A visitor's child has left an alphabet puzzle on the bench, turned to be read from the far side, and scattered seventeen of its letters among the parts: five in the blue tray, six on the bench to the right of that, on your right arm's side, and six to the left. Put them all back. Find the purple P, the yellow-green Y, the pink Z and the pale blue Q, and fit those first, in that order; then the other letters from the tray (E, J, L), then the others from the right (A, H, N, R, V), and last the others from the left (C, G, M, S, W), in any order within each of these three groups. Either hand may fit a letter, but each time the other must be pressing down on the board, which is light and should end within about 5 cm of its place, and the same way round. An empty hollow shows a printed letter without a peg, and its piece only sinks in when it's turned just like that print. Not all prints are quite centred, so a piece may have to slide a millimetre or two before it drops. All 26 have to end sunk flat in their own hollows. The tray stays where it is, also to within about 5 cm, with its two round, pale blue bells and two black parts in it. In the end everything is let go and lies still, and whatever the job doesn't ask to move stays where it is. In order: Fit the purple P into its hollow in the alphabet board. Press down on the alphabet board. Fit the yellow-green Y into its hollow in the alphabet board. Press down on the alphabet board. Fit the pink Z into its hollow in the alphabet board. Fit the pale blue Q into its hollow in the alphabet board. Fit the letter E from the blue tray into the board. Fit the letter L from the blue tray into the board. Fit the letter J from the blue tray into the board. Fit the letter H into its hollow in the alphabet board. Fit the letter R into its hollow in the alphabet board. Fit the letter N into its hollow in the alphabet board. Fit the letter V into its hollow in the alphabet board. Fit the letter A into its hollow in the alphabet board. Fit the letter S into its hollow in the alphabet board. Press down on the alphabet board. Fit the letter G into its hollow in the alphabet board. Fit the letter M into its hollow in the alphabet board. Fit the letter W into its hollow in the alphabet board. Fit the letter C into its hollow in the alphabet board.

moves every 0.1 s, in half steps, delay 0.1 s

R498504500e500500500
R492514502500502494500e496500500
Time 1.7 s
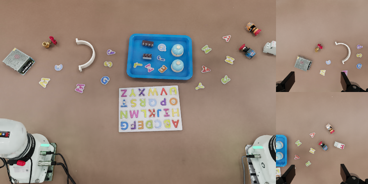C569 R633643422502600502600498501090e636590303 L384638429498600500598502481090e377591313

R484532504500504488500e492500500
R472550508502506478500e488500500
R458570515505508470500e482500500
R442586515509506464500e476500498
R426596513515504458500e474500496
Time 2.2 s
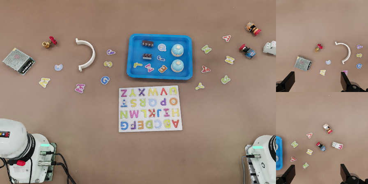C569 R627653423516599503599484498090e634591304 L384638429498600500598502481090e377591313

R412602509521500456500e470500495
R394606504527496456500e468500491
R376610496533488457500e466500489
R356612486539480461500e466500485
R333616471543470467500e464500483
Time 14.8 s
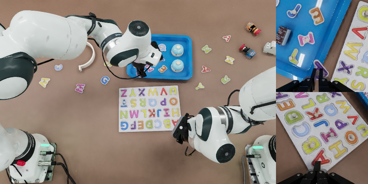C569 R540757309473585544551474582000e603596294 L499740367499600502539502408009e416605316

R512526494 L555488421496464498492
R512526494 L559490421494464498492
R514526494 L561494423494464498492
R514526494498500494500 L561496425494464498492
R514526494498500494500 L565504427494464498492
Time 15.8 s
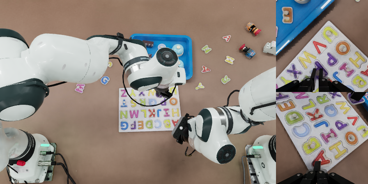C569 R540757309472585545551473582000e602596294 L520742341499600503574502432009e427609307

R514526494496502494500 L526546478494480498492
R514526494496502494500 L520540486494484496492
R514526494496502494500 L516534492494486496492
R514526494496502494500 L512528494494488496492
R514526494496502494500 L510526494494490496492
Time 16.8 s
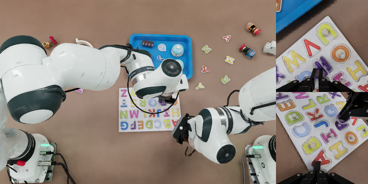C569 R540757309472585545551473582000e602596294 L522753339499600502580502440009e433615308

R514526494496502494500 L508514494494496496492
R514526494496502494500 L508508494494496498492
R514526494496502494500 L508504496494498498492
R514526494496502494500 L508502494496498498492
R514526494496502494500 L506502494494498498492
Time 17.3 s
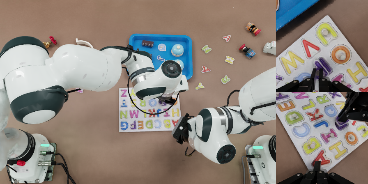C569 R540757309472585545551473582000e602596294 L523754339499600502580502441009e434616308

R514526494496502494500 L504502494
R514526494496502494500 L502502496
R514526494496502494500
R514526494496502494500
R514526494496502494500
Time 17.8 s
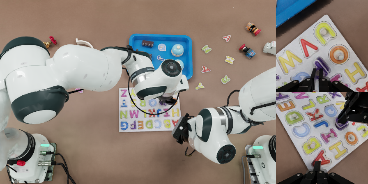C569 R540757309472585545551473582000e602596294 L523754338500600500581500441009e434616308

R514526494496502494500
R514526494496502494500
R514526494496502494500
R514526494496502494500
R514526494496502494500 L502500498
R514526494496502494500 L504502498
R514526494496502494500 L504504498
R514526494496502494500 L504506498
R514526494496502494500 L504508498
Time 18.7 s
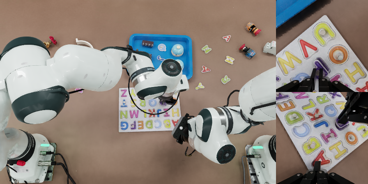C569 R540757309472585545551473582000e602596294 L523754338500600500581500441009e434617308

R514526494496502494500 L504510498
R514526494496502494500 L504510498
R514526494496502494500 L506508498
R514526494496502494500 L506508498
R514526494496502494500 L506510498
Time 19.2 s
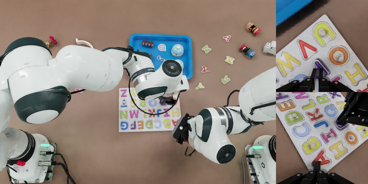C569 R540757309472585545551473582000e602596294 L524756338500600500581500441009e435618308

R514526494496502494500 L506510498
R514526494496502494500 L506510498
R514526494496502494500 L506512500
R514526494496502494500 L506512500
R514526494496502494500 L506514500
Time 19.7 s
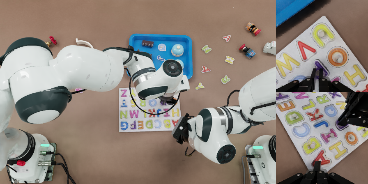C569 R540757309472585545551473582000e602596294 L525756339500600500581500441009e435618308

R514526494496502494500 L506514500
R514526494496502494500 L506514500
R514526494496502494500 L504514500
R514526494496502494500 L504514500
R514526494496502494500 L504510500
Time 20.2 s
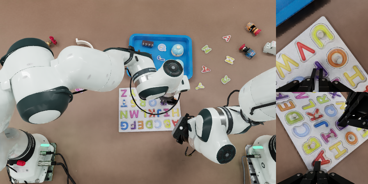C569 R540757309472585545551473582000e602596294 L525757339500600500581500441009e435619308

R514526494496502494500 L504508500
R514526494496502494500 L504508500
R514526494496502494500 L504508500
R514526494496502494500 L504508500
R514526494496502494500 L504508500
R514526494496502494500 L504508500
R514526494496502494500 L504508500
R514526494496502494500 L504508500
R514526494496502494500 L504508500
R514526494496502494500 L504508500
R514526494496502494500 L502502500
R514526494496502494500 L500494500
R514526494496502494500 L500492500502500498527
R514526494496502494500 L500490500502500498527
R514526494496502494500 L500480500502500498527
R514526494496502494500 L500468500502500498514
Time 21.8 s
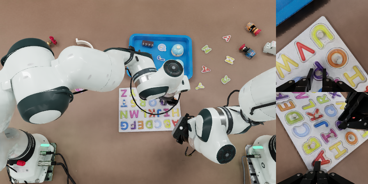C569 R540757309472585545551473582000e602596294 L525756339500600500581500441036e435618308

R514526494496502494500 L500448500
R514526494496502494500 L496430500
R514526494496502494500 L474426486500506500500
R514526494496502494500 L454426473500510502500
R514526494496502494500 L427440457500518502500
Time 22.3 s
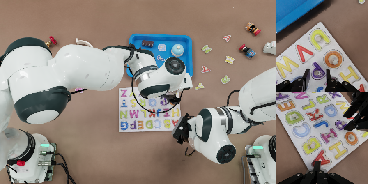C569 R540757309472585545551473582000e602596294 L527751339501600500580499439036e433616307

R514526494496502494500 L407454444500526502500
R514526494496502494500 L393464436500532502500
R514526494496502494500 L389468436502534500500
R514526494496502494500 L387470438502534500500
R514526494496502494500 L387470440504536498500
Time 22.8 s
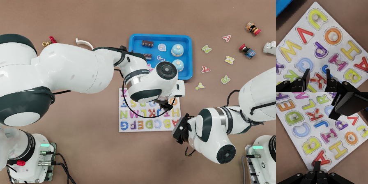C569 R540757309472585545551473582000e602596294 L514748329499600498566499425036e426607303

R514526494496502494500 L389470444518528494500
R514526494496502494500 L389470448530522487500
R508510496496502494500 L389470444540514481465
R500494500496502494500 L387470436542510479465
R502474500484504486500 L389470432540506477466
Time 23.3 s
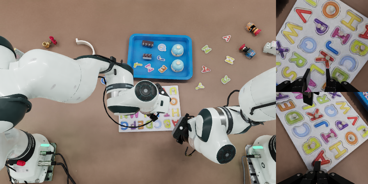C569 R540757309472585545551473582000e603596294 L501748323506599516556510418017e419600298

R502474500484502486500 L411470441526504482484
R502452500472502482500 L417470445524504482500
R504452506478502490500 L435472461516502486500
R504430518472502488500 L427478457522502484500
R508412528468502487500 L419482447526504480500
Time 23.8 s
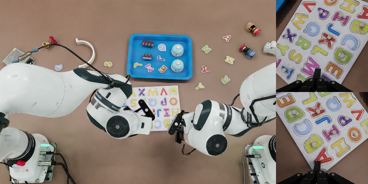C569 R540755308483593534551479583000e605595294 L491747316515593533554520418001e413595289

R517406542460502483536 L407490442534506477500
R525400558454502483536e609456438 L403494436536506477500
R533404573450504481535e597462446 L417500445538508475500
R539410585444504481522e581470461 L431504455540508473500
R550420597452486483509e574474471 L450506471534508475500
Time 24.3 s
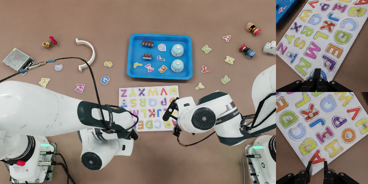C569 R540748314496598518552487584036e612592293 L479750308527580554554534423001e412595283

R552428603460470489500e566480479 L464514481526508480500
R550438605468454495500 L476512490514506488500
R546446605476444500500 L482508498506504492500
R546456601484438504500 L486502500500502494500
R544462595492440506500 L492494498498502492500
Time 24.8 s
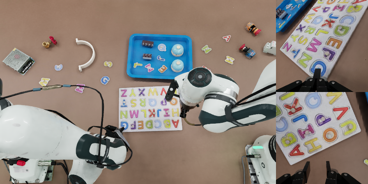C569 R549743330503600501531498595036e617591292 L475753306533571562554540426001e414596278

R541468581496444508500 L494492496498502492500
R539470573498446508500 L494492496498502492500
R541470571498446508500 L490492498
R543470573498446508500 L488494498
R545470575498446508500 L486494498
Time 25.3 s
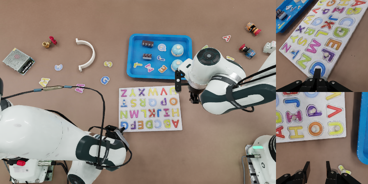C569 R558742343503600500497500600036e619591295 L476753305535570562555538425001e414596278

R547472575500448508500 L490492498
R547482571500448508500 L494490500
R549490569500446508500 L498490502
R539508559500448508500 L500490502
R529522548500452508500 L500494502
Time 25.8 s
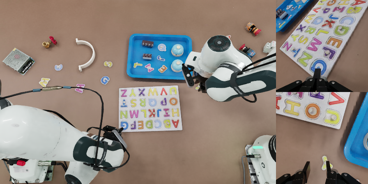C569 R568743354503600499464502593036e620591298 L474752305536570561555537425001e413596278

R517530538502460508500
R504532528502464508500
R500528524502468508500 L500504500
R498520524502470508500 L500504500
R496512526504474508500 L500504500
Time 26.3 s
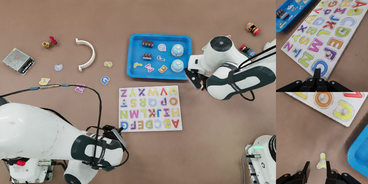C569 R571750356504600498445504583036e617593303 L474751305536570561556537425001e412595278

R494502528504480508500 L502504500
R494500528504482508500 L502504500
R494500526504480508500 L502504500
R494502526504480508500 L502504500
R494500526504484508500 L502504500
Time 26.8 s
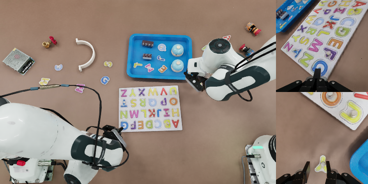C569 R571754356503600498437504577036e615595306 L474751305536570561555537425001e412595278

R494496524504488508500 L502504500
R494490526504492508500 L502504500
R494486524504492508500 L502504500
R494484524506494508500 L502504500
R494484524506494508500 L502504500
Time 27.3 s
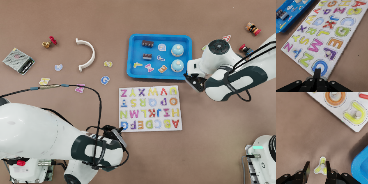C569 R570755357503600498434503575036e614595307 L474751305536570561555537425001e412595278

R498486520504496506500 L502504500
R500488512 L502504500
R500490504 L502504500
R498490498
R498492496
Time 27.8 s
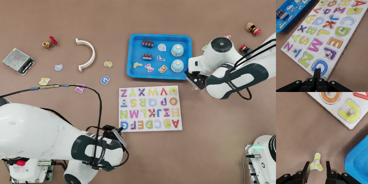C569 R570754360501600500432500574036e615595308 L474751305536570561555537425001e413595278

R500492496
R502494496
R504496494
R504500492
R506500492
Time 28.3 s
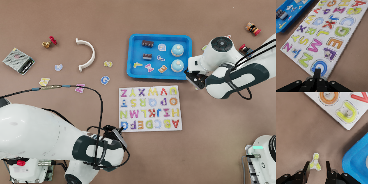C569 R570753360500600500432500574036e615595307 L475752305536570561555538425001e413596278

R504500492
R502500496
hold
hold
hold
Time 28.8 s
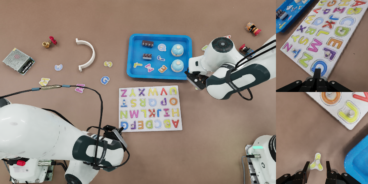C569 R570753359500600500433500574036e615595307 L475752305536570561555537425001e413596278

hold
R502512498
R504522496
R504528496
R502530498
R498528504
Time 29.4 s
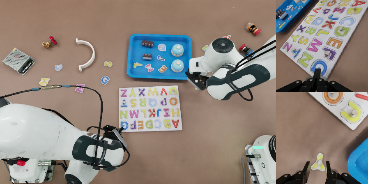C569 R571754358501600499433501574036e615595307 L475752305536570561555537425001e413596278

R494526508
R492524510
R492524510
R492522510 L500506504
R492522510 L500512508
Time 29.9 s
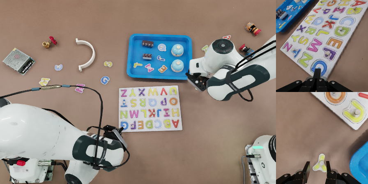C569 R571755358501600499433501574036e615595308 L475752305536570561555537425001e413596278

R494522508 L500516508
R496516508 L500518506
R496510508 L502520502
R494502508 L506520500
R496496506 L508518500
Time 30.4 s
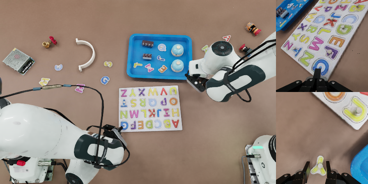C569 R571758359500600500433500574036e613597310 L473753306534571562555538426001e414596278

R498494502 L508516498
R502496498500500500464 L508514498
R504496496500500500464 L508512498
R504496496500500500465 L510510498
R504496496500500500481 L510510496
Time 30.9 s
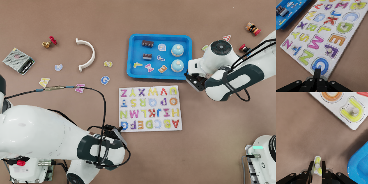C569 R570758359500600500433500574009e613597310 L473755307534571562556538426001e416597278

R504472496500500500492 L510510496
R504448496500500500492 L508510496
R498420496500516500492 L506510498
R494398494500532500492 L504508498
R474396490500548500492 L504506498
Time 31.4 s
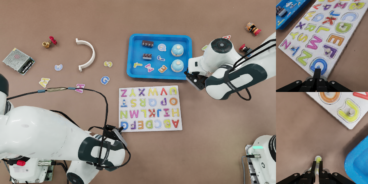C569 R570750360500600500438500579009e616594306 L474755306535571562555537426001e417598278

R454402485500556500492 L502506498
R430428479498558500492 L502508498
R414452479498560500492 L500508498
R404476482496560500492 L500510498
R402492484496562500492 L498510498
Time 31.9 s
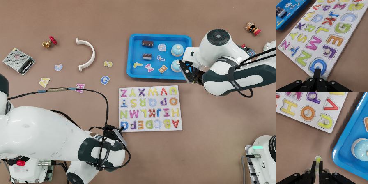C569 R559738358500600502465498594009e619591299 L474755306536570561555537425001e417598278

R400502488496562500492 L498512498
R398510490494562500492 L498512498
R396512492494562500492 L496514498
R394512492494560500492 L496516498
R392512492494560498492 L496520498
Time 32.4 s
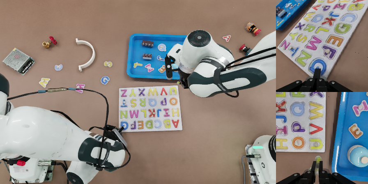C569 R542737356499600502500498600009e613594301 L475755306536570561555537425000e417598277

R392510492494562498492 L494522498
R392510492494562498492 L492526496
R392510492496562500492 L492528496
R394510494496562500492 L490528496
R396510494496562498492 L490528496
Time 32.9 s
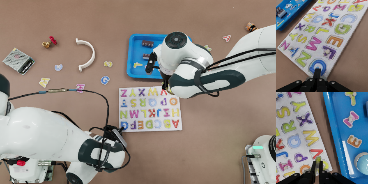C569 R521738354499600502539498592009e602599304 L475755306537570562556537425000e417598277

R396510494494562498492 L490528496
R396510496494562498492 L490528496
R394510498496562498492 L490528496
R396512498496562498492 L490528496
R396520498496562498492e434558521 L490528496
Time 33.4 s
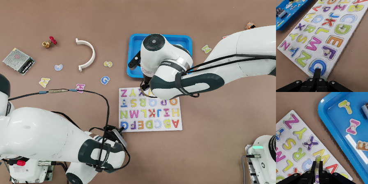C569 R504738352499600502569499573009e593606305 L475755306537570562556537425000e417598277

R398528496496562500492e434564521 L490528496
R426526499496544498492 L490528496
R442542501496542498492 L490528496
R456550503496540498492 L490528496
R462552501496540498492 L490528496
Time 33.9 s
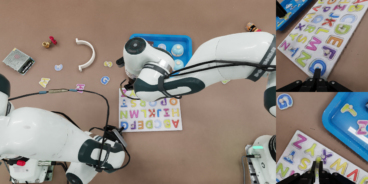C569 R492743351500600501585500552009e585613307 L475755306537570562556537425000e417598277

R472540502496530498492 L490528496
R478538502496530500492 L490528496
R484534504498532500492 L490528496
R486532504498532502492 L490528496
R486530502498530502492 L490528496
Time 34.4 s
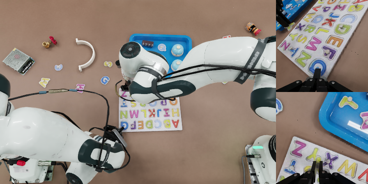C569 R490749351501600501592499538009e581617308 L475755306537570562556537425000e417598277

R486528502498526502492 L490528496
R486526502498524502492 L490528496
R486526504498524502492 L490528496
R486528504498524504492 L490528496
R486526504500522504492 L490528496
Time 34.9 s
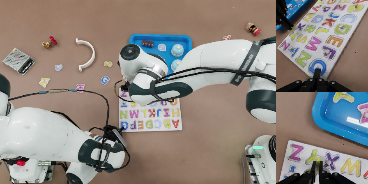C569 R490752351501600500596499528009e579619308 L475755306537570562556537425000e417598277

R488520504500516502492 L490528496
R488514502500512502492 L490528496
R488510502498510502492 L490528496
R488508504498510502492 L490528496
R488508504498510502492 L490528496
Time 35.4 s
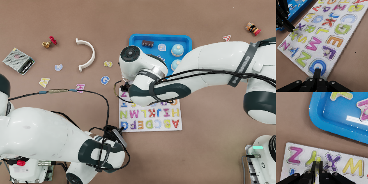C569 R490753351501600500597499525009e578620308 L475755306537570562556537425000e417598277

R490508504498506502492 L490528496
R494508502 L490528496
R496506500 L490528496
L490528496
L490528496
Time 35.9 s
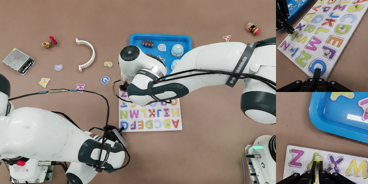C569 R489755352500600500597500522009e578621308 L475755306537570562556537425000e417598277

L490528496
L490528496
L490528496
L490528496
L490528496
L490528496
L490528496
L490528496
R500502500500502500492 L490528496
R498508502 L490528496
R496510502 L490528496
R496514502 L490528496
R494516502 L490528496
R494516504 L490528496
R492516504 L490528496
R490516504 L490528496
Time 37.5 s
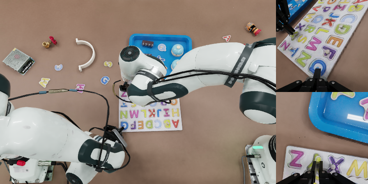C569 R488756352500600500598500522009e577622308 L475755306537570562556537425000e417598277

R490516504 L490528496
R490514504 L490528496
R490514504 L490528496
R490512504 L490528496
R490514504 L490528496
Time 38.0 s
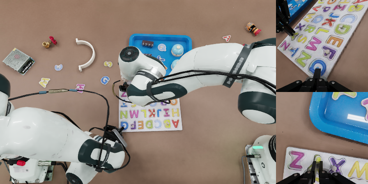C569 R488756352500600500598500522009e577623308 L475755306537570562556537425000e417598277

R490514504 L490528496
R492514504 L490528496
R492514504 L490528496
R494514502 L490528496
R494514502 L490528496
R494514502 L490528496
R496514502 L490528496
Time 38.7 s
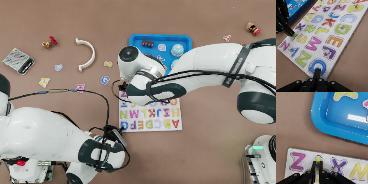C569 R487757353500600500598500522009e576623309 L475755306537570562556537425000e417598277

R496508500 L490528496
R496508500 L490528496
R496508500 L490528496
R496508500 L490528496
R496508500 L490528496
R496508500 L490528496
R496508500 L490528496
R496508500 L490528496
R496508500 L490528496
R496508500 L490528496
R498502500 L490528496
R500494500 L490528496
R500492500500500500517 L490528496
R500490500500500500517 L490528496
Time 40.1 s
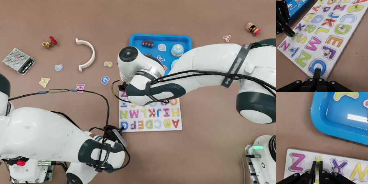C569 R487757353500600500598500521009e576624309 L475755306537569562556537425000e417598277

R500480500500500500517 L490528496
R500468500500500500507 L490528496
R502450500 L490528496
R506432498 L490528496
R514418500500516496500 L490528496
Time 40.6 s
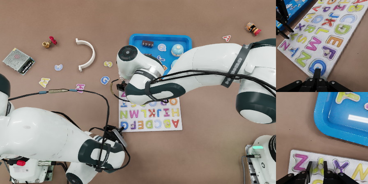C569 R485754354498600500598501521026e577622308 L475755306537569562556537425000e417598277

R522408502498532496500 L490528496
R536412515498542496500 L490528496
R546422529498548496500 L490528496
R557442541500550496511 L490528496
R565456545500550496511 L490528496
